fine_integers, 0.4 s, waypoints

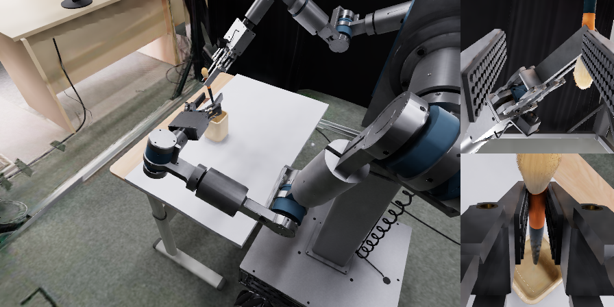R 595 -2 290, 40 49 -77, 77 -63 0, 11. L 529 74 293, 21 -97 -15, 96 24 -16, 51. Camera 87 703 856, 35 -58 -73, -86 -51 0
59544,-188,28975,-24555,-11644,-8769,1092,52872,7417,29311,10340,15352,-11006,5133

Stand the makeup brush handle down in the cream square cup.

59180,-532,21475,-24598,-11578,-8720,0,52873,7422,29319,10343,15346,-11002,5208
